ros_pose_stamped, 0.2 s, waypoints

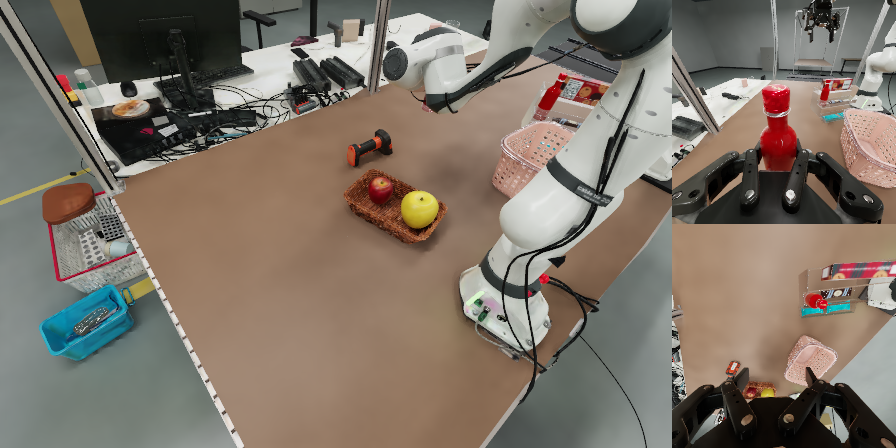R 443 -222 453, -14 35 -93, -93 -37 0, 88. L 519 228 301, 18 -89 -42, -98 -20 0, 51. Camera -45 1149 768, 47 -46 -75, -63 -77 7
right_pose: {position: {x: 0.4427, y: -0.2220, z: 0.4528}, orientation: {x: -0.814, y: 0.549, z: 0.158, w: 0.106}}
right_gripper: {position: 0.0884}
left_pose: {position: {x: 0.5191, y: 0.2278, z: 0.3007}, orientation: {x: 0.655, y: -0.531, z: 0.416, w: 0.340}}
left_gripper: {position: 0.0515}

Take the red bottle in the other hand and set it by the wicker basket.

right_pose: {position: {x: 0.4400, y: -0.2225, z: 0.4547}, orientation: {x: -0.815, y: 0.546, z: 0.161, w: 0.106}}
left_pose: {position: {x: 0.5209, y: 0.2685, z: 0.3016}, orientation: {x: 0.649, y: -0.540, z: 0.412, w: 0.342}}
left_gripper: {position: 0.0122}
